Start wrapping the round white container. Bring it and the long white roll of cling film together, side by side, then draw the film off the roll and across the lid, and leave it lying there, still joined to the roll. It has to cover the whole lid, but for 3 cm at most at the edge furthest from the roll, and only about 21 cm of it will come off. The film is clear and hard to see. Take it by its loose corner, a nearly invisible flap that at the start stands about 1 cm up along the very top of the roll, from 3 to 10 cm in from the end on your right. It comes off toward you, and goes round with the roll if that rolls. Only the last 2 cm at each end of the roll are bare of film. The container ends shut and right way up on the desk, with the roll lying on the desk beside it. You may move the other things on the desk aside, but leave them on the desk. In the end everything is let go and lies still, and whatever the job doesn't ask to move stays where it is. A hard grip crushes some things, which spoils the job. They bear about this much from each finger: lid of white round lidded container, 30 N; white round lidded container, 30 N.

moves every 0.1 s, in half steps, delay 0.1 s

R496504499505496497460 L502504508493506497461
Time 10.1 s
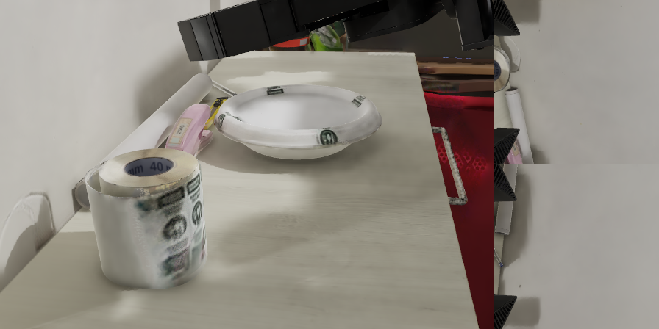C523 R518519498404529503503501600103e642546490 L495520364416529545547499588103e612546350

R491510498509492494460 L503508514487512497461
R483514497516486490460 L503514524476522495467
R477520497522480487460e481472596 L504522530470530492484
R473520497528476486460e476460611 L505526534465534489500
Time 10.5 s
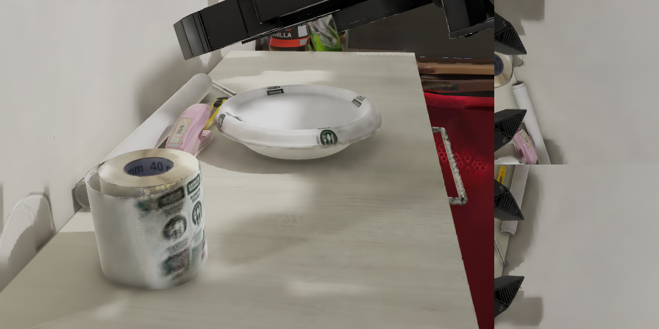C523 R516522496406535496493491599058e639542500 L496523369424539552559508580065e608542340

R470522504532478485460 L506524538461536490500
R471524498530476486462 L504522538461538490500
R471524498530476486476 L504522538461538490500
R471524500531476483488 L503522536459538490500
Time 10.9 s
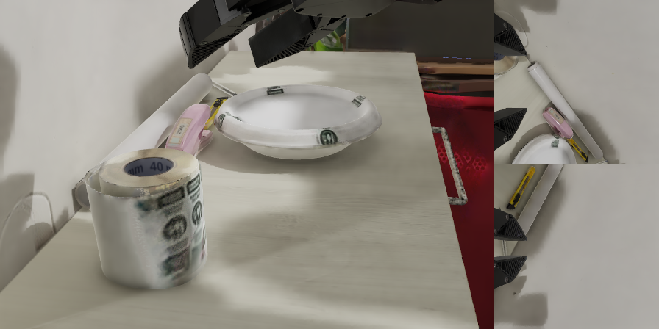C523 R510528496412546489474473593008e633532519 L497529377443559557579521558065e599531323

R471524498531476483500 L504520538459538490500e430412437
R469522498532476485500 L503518534462538492500
R471522498530476486500 L501516533462538492500
R470522502530476486500e452414555 L501518533462536492500
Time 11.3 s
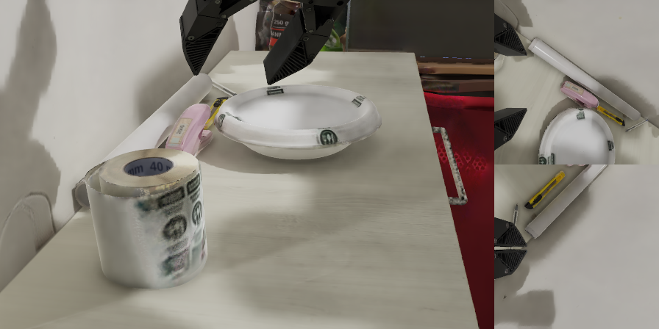C523 R505533495421559485455459579002e624518533 L500535386465578551593525526065e585515314

R470522502532476485500e448414543 L497512533460536494500
R470522504531476483500 L497510535462536494500
R469520500530476486500 L496510538462538494500
R468520503530476486500 L496510540463538491500
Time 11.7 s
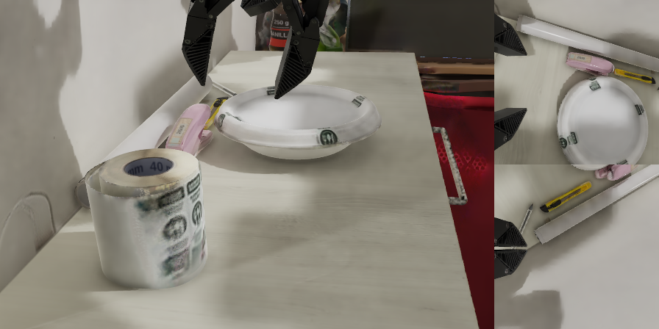C523 R499539494431571485437450560002e614504539 L501540393483592534598521494065e570503318

R469524500532476485500 L496512542463538491500
R469526500532476485500 L497516544464536493500
R471528496530476486500 L499520543463536491500e438444566
R473532499524480489500 L500524539470532492500e449444558
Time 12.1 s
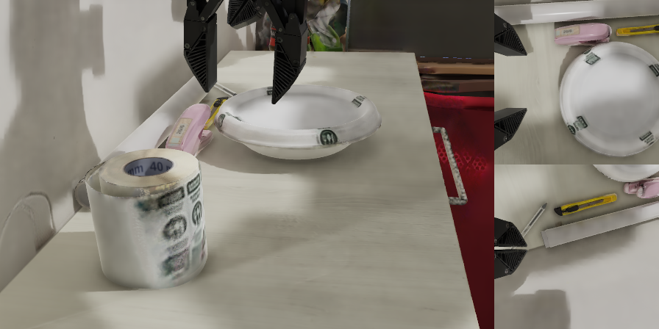C523 R494545494441581490423448536002e604496539 L503546401498599512593506464065e558496329

R479536498518484490500 L493520526473526497500
R490534500509492494500 L495524515485514499500
R496528499 L500530508496506499500
R500516500 L498518498e498488498
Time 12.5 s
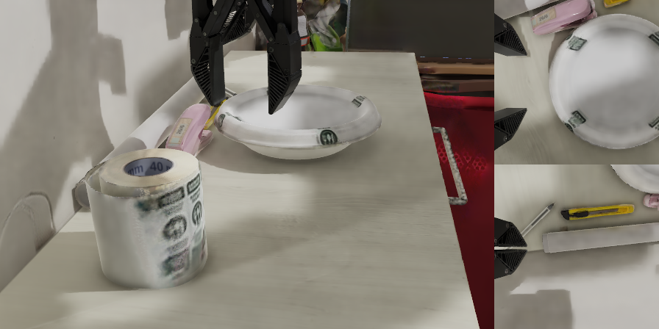C523 R491550495445583493419448526002e600494536 L501550404499600500588501452065e552491337

R504510497 L502510498e497484496
R501504496 L495496495
R500504498 L498496498
R500502498
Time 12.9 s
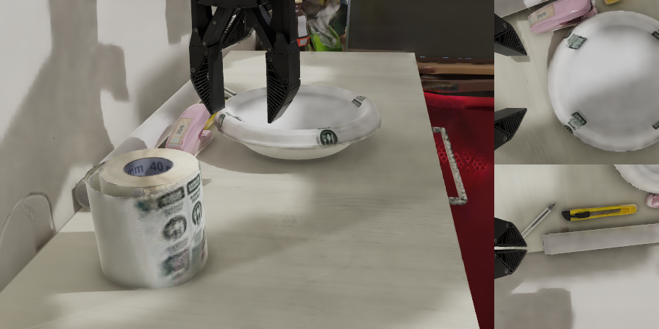C523 R491551494445583493418449526002e600494536 L502552404500600500588500452065e552490337

hold
hold
L500512502
L498524502
L501544504
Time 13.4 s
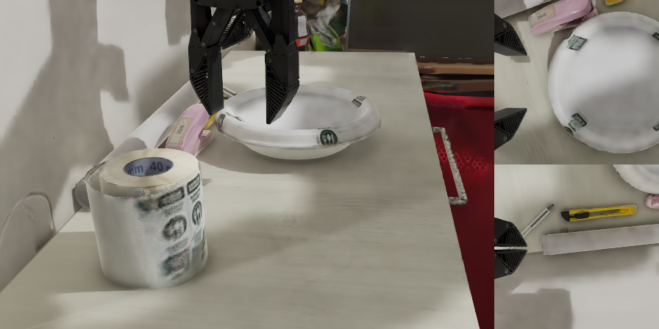C523 R491552494445583493418449526002e600494536 L501553404500600500588501452065e552490337

L501558504e499506506
L505560503e499504504
L502550498
L500534500
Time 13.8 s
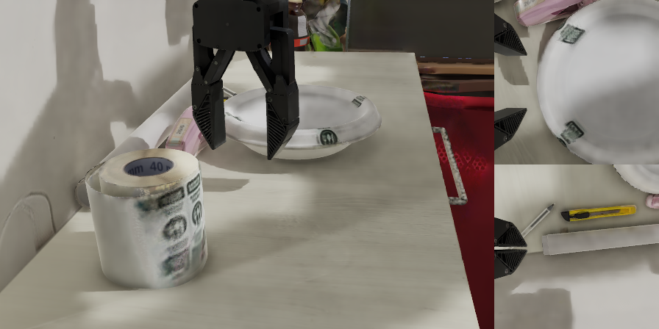C523 R491552494445583493418449526002e600494536 L501564405499600500588501452065e552492338

L504528499
L508514511
L512506520
L523502534
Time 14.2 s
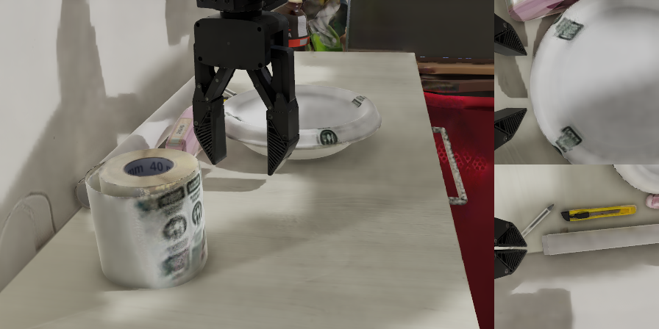C523 R491552494445583493418449526002e600494536 L502567407500600500588500453065e552494339

L533502542
L541504551
L544504554e488498531
L548504555e489496535
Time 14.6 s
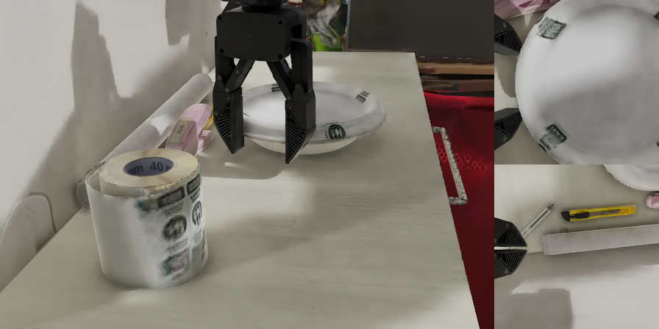C523 R491552494445584493418449526002e600494536 L509567415500600500588500453065e551494344

L544498554
L537498550
L531500543
L522500528
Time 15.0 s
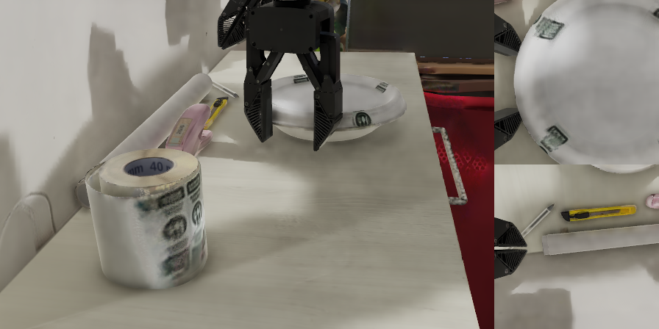C523 R491552494445584493418449526002e600494536 L516567424500600500588500453065e549494350

L517500521
L505500503
L498500492
L496500491e498488492
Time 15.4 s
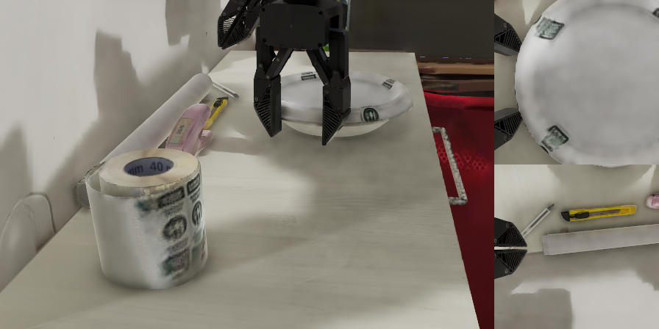C523 R491552494445584493418449526002e600494536 L517567426500600500588500452065e549494352

Le497488496
hold
hold
hold
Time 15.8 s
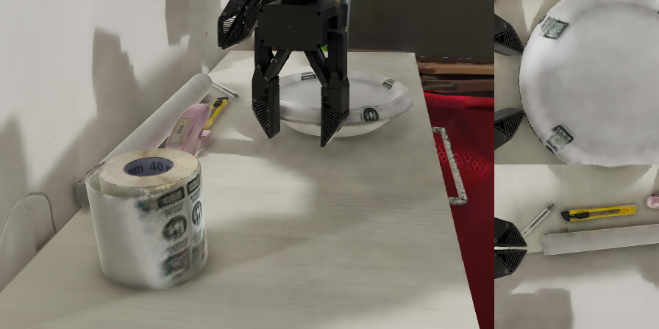C523 R491552494445584493418449526002e600494536 L517567425500600500588500452065e549493350

hold
L494484489501498506460
L487466476500496510460
L462448453502490518460
L444436436503486524468
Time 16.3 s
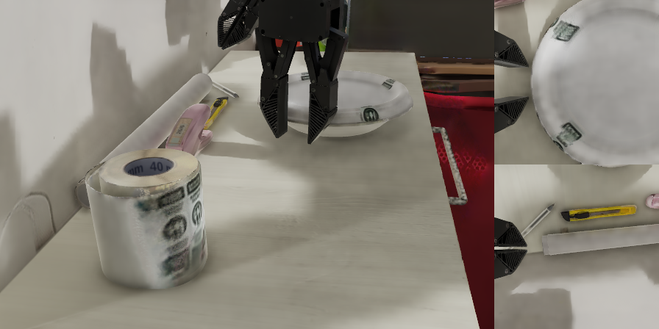C523 R491552494445584493418449526002e600494536 L515562421494600501589506455026e549491346

L418442421504482530479
L403454418504482532490
L398462413504480530500
L398464413504480528500
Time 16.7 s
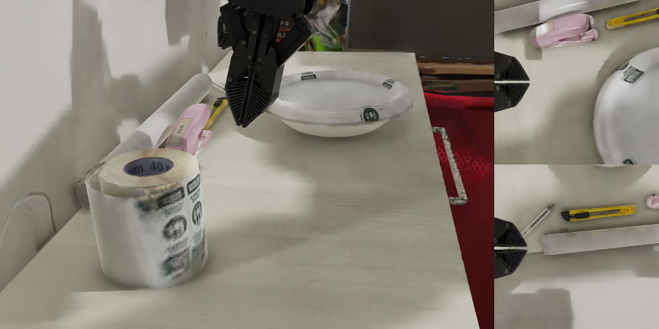C523 R491552494445584493418449526002e600494536 L496552405472596501591527467002e553487334

L396470413504482528500
L396478411503482526500
L413506426503488514500
L427526444501494506500
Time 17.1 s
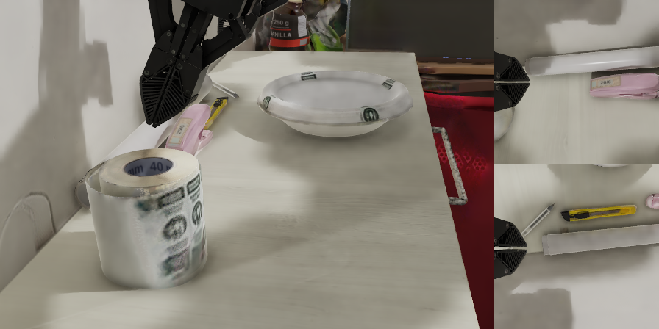C523 R491552494445584493418449526002e600494536 L476547389456590500587543477001e556486327

L454530463
L470524475
L486512491
L495504497
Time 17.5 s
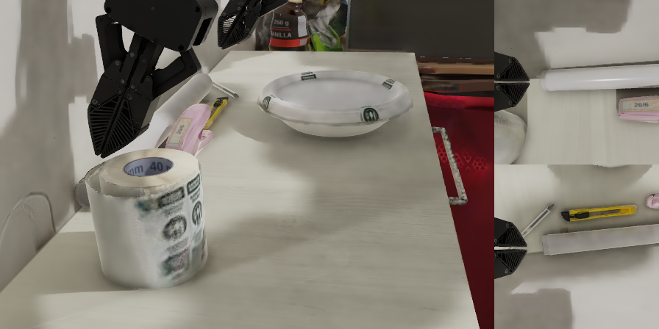C523 R491552494445584493418449526002e600494536 L468551383455589499587544479001e557488326

L501502504
hold
hold
hold
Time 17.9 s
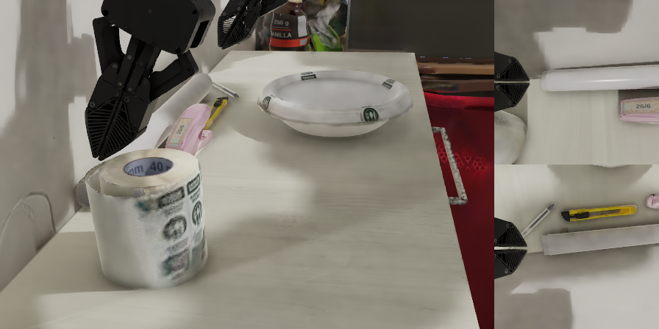C523 R491552494445584493418449526002e599495536 L468552384455589500587544478001e557488327

hold
R489516498 L491514498
R481534496 L483528495
R489528496 L489524496
R489526498 L491520498
R484524499 L487520499
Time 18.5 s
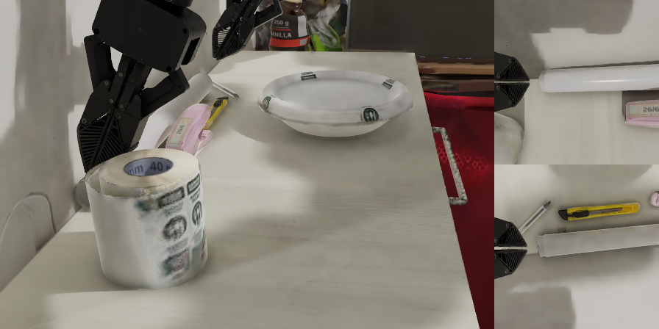C523 R488556494445583493418449526002e598497534 L465556383455589500587544478001e556490328

R487528499 L487524497
R494516499 L494514499
R494512499 L496512501
R492512500 L494512501
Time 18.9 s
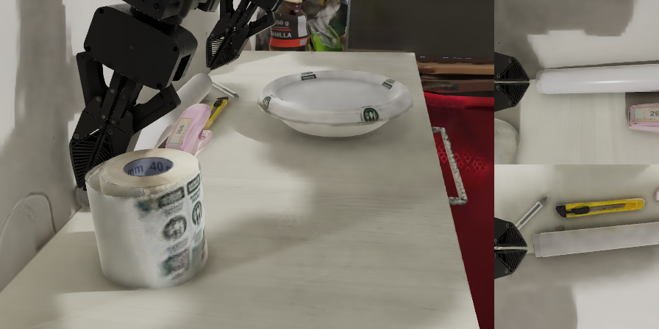C523 R486560493445583493418449526002e596498532 L464559383455589500587544478001e556491330

R492516500 L494514501
R494516499 L494512501
R494514499 L494512501
R494514499 L494512501
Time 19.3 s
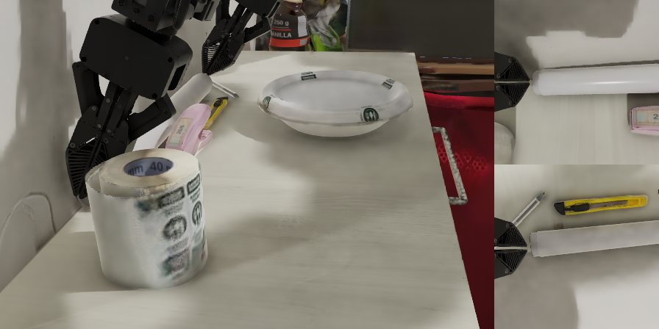C523 R484563493445584493418449526002e595499531 L462562383455589500587544478001e556492331

R494510499 L498508500
R498506500 L500504500
hold
hold
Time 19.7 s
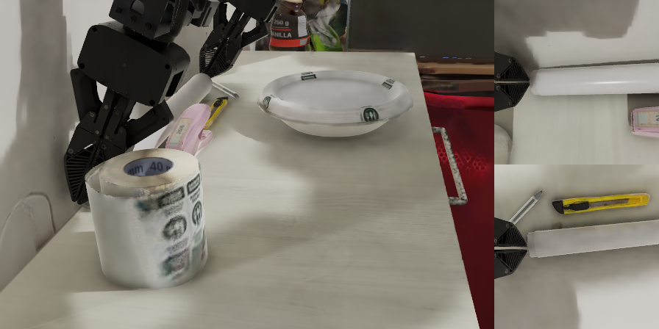C523 R483564493445584493418449526002e595499530 L462563383455589500587544478001e555492331

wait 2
R500500498 L501500504
R499500494 L501500506
R498500492 L502500508
R498500490 L502500508
R498500490 L502500508
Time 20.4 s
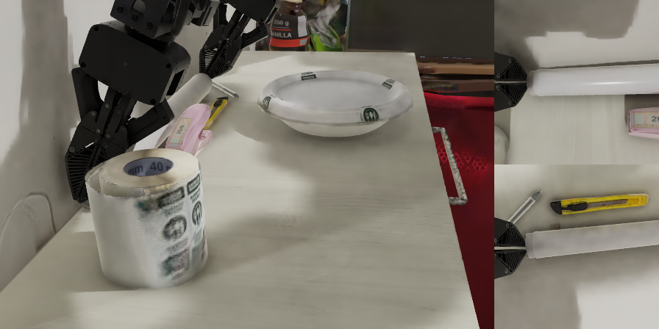C523 R483564492446584493418449527002e595500530 L462563384455589500587544479001e555493332

R498498490 L502500508
R500498488 L502500508
R499498486 L504500509
R499498484 L504500509
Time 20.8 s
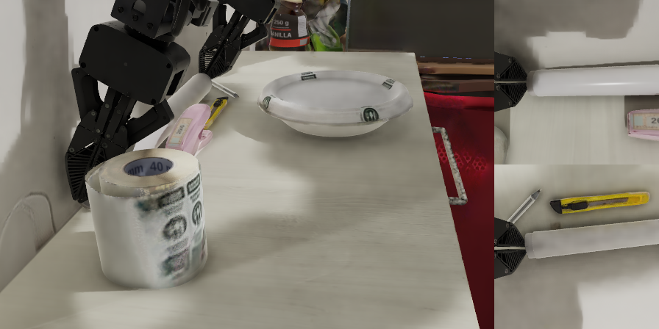C523 R483564493446584494418449527002e594500530 L462563384455589499587544479001e555493332

R499498484 L504500509
R499498486 L504500509
R499498486 L504500509
R499498486 L504500509
R499498486 L504500509
R499498486 L504500509
R499498486 L504500509
R501498485 L502500510
R503486487 L506488511
R505474487 L509476513
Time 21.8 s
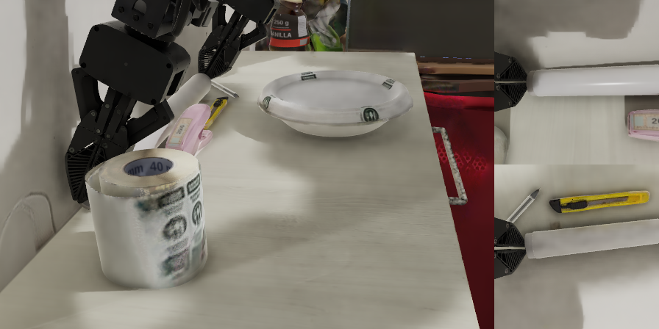C523 R483564492446584494418449527002e594499530 L462563384456590499588543479001e555492332

R504452491 L508456521
R505438495 L507442525
R511426502 L515430534
R520422506 L523424540
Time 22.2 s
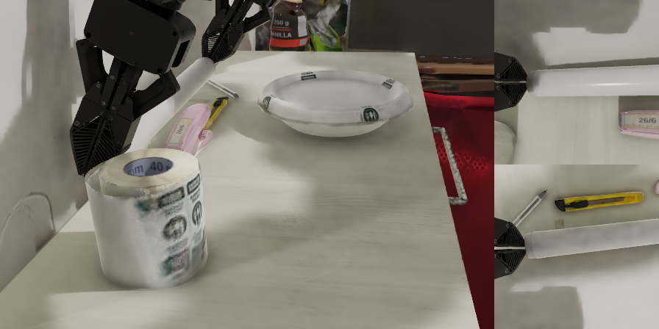C523 R486555494446584495418449527002e596496533 L465553386456590498588543480001e554489332

R539442510 L542446546
R555464511 L559468547
R543486501 L548490537
R542496497 L544494534
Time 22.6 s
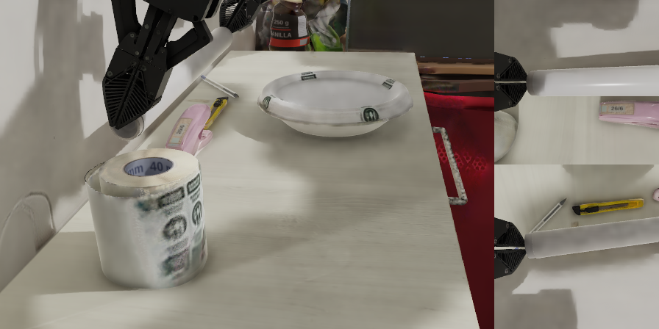C523 R494547500445584496419449528002e603492539 L473546392455590498588543480001e554486331

R548498496 L549496531
R549500500 L552498534500506500500
R529498490 L532498524
R524498489 L525498523
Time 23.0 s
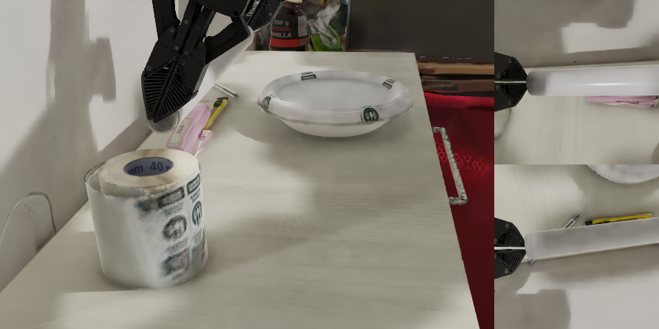C523 R501548503445584495419449528002e610491543 L481547395455589498588543480001e554487331

R524496489 L525496523
R525498491 L528496525
R520498488 L523496522e501510504
R518498486 L519496521e501512504
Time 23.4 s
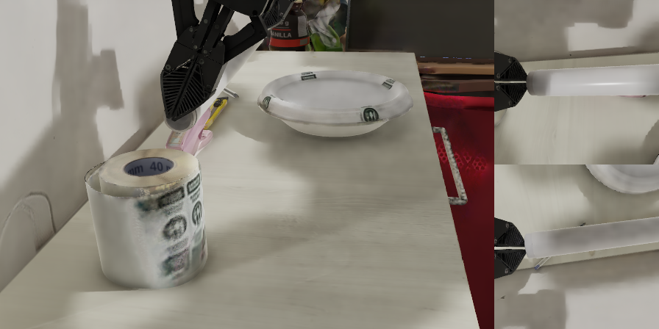C523 R506548505445584495419449528002e614490545 L485546396455589498587544479001e554487331

R516496487 L521502520
R515496485 L521500520
R515496485 L518498519
R513496483 L516498519
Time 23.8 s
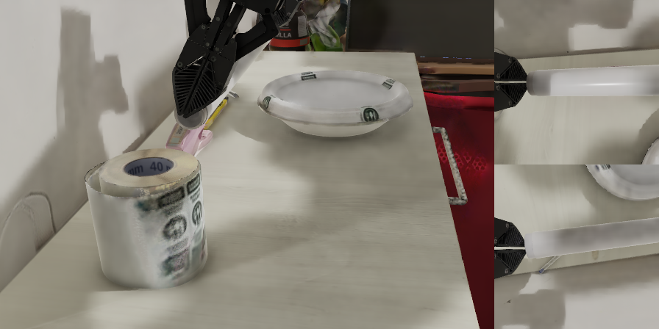C523 R508548506446584495419449528002e616489546 L487547398455589498588543480001e554488331

R507496482 L511496516
R502496479 L507496515
R501496477 L505496513
R501496477 L504496511
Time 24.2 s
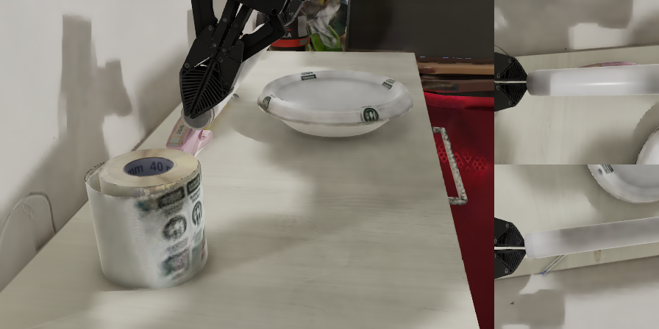C523 R509548507445584496419449528002e618489546 L488547398455589498588543480001e554489332

R501496477 L505496513
R501496477 L505496513
R501496477 L502496512
R501496477 L502496512
R501496477 L503496514
R501496477 L503494514
R501496477 L503494514
R501496477 L503496514
R501520477 L504520511
R502540479 L504540511
R506536480 L506536511
R506534480 L506530511
R502532479 L502528512
